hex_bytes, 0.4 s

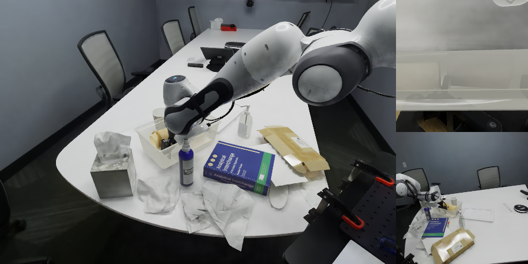R -71 610 708, 0 100 7, -77 4 -64, 88. Camera 614, 1 57 82, 100 -2 0

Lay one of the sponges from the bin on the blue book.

802780815800800800000
